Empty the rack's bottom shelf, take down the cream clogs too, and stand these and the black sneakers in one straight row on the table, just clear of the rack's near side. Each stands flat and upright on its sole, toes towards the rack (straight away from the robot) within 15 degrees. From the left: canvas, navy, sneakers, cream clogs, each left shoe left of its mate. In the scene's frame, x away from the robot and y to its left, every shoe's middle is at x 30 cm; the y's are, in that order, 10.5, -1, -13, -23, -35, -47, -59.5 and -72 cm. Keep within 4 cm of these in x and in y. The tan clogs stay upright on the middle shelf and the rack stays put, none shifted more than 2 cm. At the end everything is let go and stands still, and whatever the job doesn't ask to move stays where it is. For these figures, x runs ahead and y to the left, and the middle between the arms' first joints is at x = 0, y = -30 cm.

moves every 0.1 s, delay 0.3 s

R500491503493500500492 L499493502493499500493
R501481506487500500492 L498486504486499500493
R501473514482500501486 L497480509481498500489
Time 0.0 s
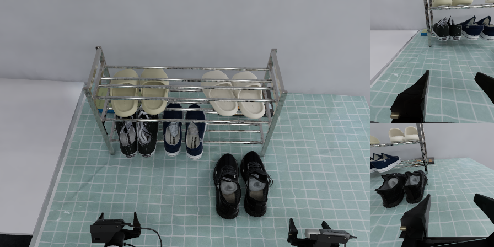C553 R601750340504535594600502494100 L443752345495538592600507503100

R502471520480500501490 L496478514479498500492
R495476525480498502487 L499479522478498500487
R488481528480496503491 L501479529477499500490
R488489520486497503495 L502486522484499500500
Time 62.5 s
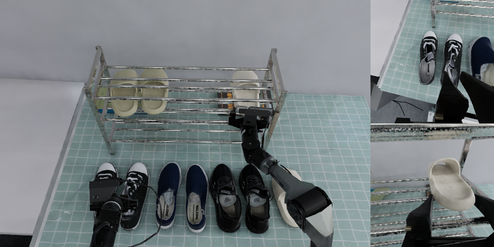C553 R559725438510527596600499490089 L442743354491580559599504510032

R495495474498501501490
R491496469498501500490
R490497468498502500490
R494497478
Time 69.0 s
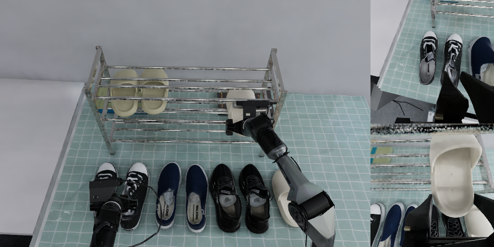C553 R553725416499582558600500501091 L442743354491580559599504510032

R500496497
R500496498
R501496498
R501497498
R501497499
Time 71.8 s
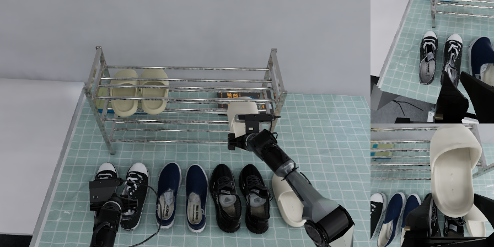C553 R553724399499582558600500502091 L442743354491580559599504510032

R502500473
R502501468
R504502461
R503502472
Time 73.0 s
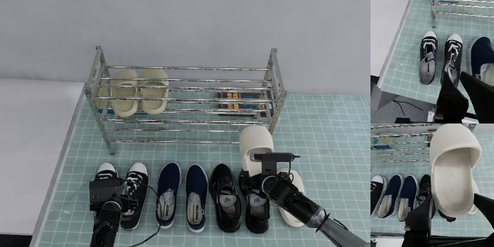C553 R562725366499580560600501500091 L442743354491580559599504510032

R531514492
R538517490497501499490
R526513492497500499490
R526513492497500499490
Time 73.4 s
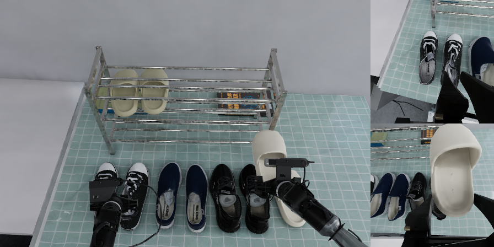C553 R573729363500580560600501499091 L442743354491580559599504510032

R530514492
R537516490497500500490
R525512492
R524512493
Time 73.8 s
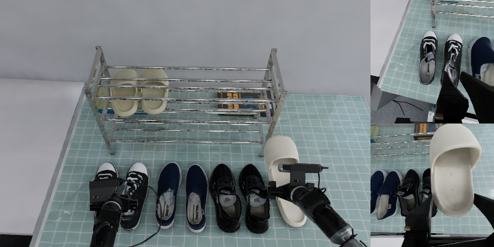C553 R583732360501581558600501498091 L442743354491580559599504510032

R529514493498500500490
R536516491
R523512494
R522513495498498501490
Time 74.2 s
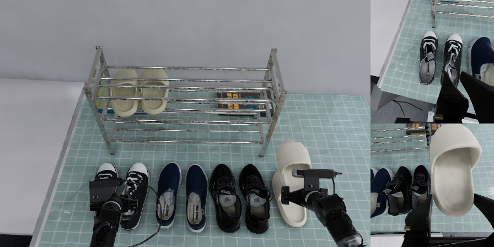C553 R594736357502583556600500497091 L442743354491580559599504510032

R527515495
R534519493498499501490
R522514496
R522516498
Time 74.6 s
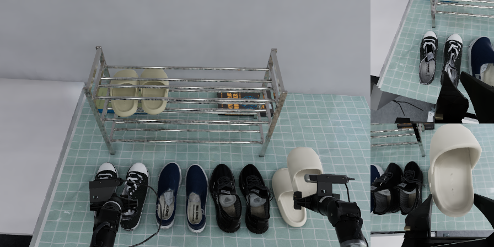C553 R605741355502584555600500496091 L442743354491580559599504510032

R526520498
R533525497498499502490
R522519499498499502490
R519522499
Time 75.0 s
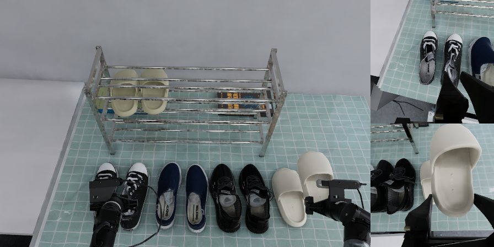C553 R614744352503583555600499496091 L442743354491580559599504510032

R521528499499500503490
R523531498499500503490
R517536499500500503490
R511539500500500503490
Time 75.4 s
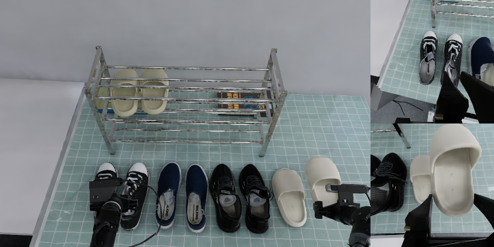C553 R623751351503585553600499497091 L442743354491580559599504510032

R506533501500500503490
R502530501500500503490
R499528501500500503490
R498527500500500504490
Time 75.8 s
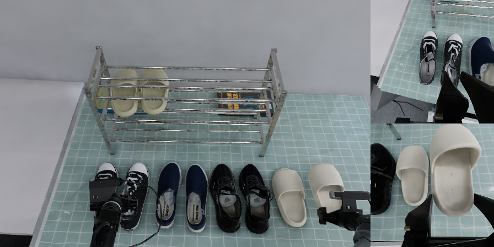C553 R629762350502585553600499497091 L442743354491580559599504510032

R497523500500501504490
R497516501500501504490
R496514500500501504490
R495513500500500504490
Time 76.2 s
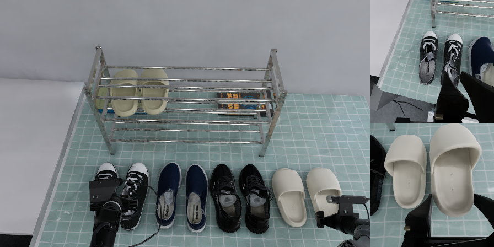C553 R630770350502585553600499498091 L442743354491580559599504510032

R494514500500500504490
R495514500500500505490
R495513500500501505490
R494513500500501505490
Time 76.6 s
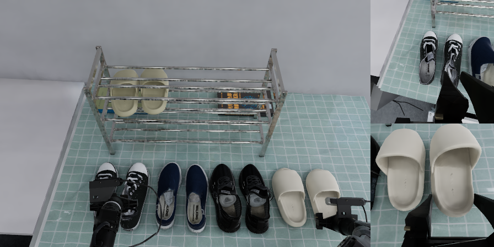C553 R630774351503585553600498497091 L442743354491580559599504510032

R494511500500501505490
R494508500499500504514
R494507499499500504510
R493507498499500505507
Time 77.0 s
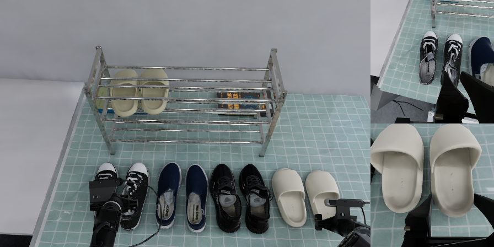C553 R631777351504584553600498497091 L442743354491580559599504510032

R492507499499500505500
R491506499499499505500
R492505499500499505500
R494503500500500504500
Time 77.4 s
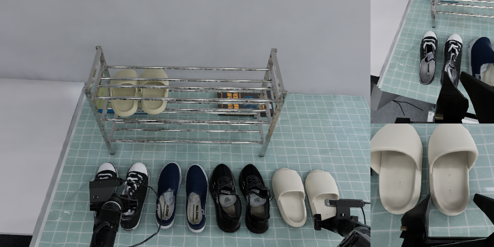C553 R632777351504585553600497496099 L442743354491580559599504510032

R495501500
hold
hold
R499487500501500501500
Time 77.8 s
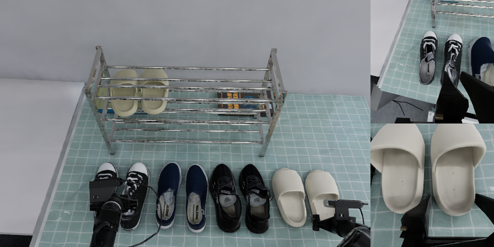C553 R630779350501585553600501496099 L442743354491580559599504510032

R499474500
R500453500503499499500
R503438501504499498500
R504432500504500498500
R504431499503501498500
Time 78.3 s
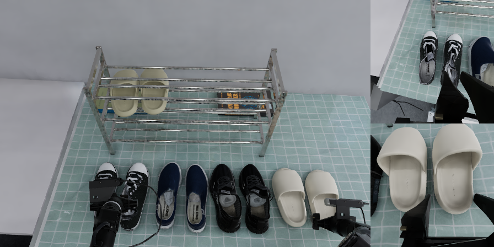C553 R628774351499584554600504496099 L442743354491580559599504510032

R504443498502501498500
R504454497
R504473498
R504485498501501497500
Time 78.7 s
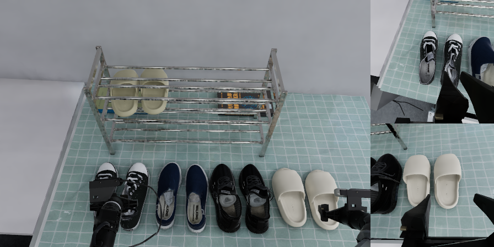C553 R629753352498582558600504498099 L442743354491580559599504510032

R505492499501502497500
R506493500501502497500
R506494500501501497500
R506494500501501496500
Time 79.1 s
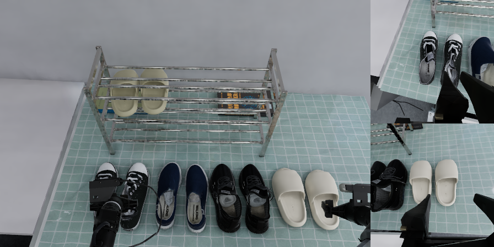C553 R628746351497582558600505498099 L442743354491580559599504510032

R505495500501501497500
R503496500
R503498501
R502499501
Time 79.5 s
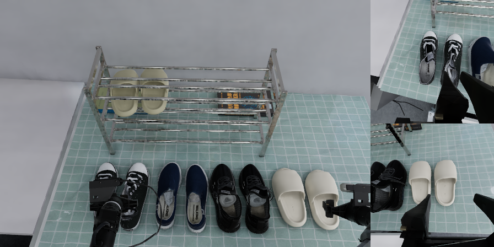C553 R629745351498582558600504497099 L442743354491580559599504510032

hold
hold
hold
hold
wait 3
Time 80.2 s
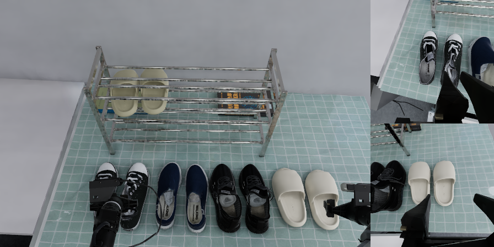C553 R629744351500581558600503497099 L442743354491580559599504510032

hold
hold
hold
hold
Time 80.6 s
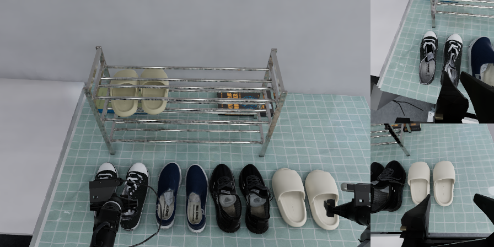C553 R629744351500581558600502497099 L442743354491580559599504510032

hold
hold
hold
hold
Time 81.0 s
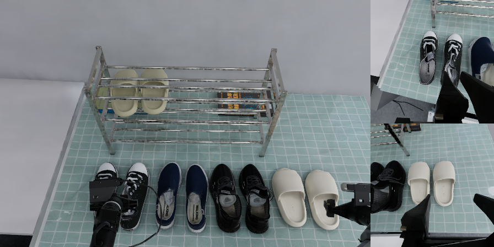C553 R629744351500581558600502497099 L442743354491580559599504510032

done
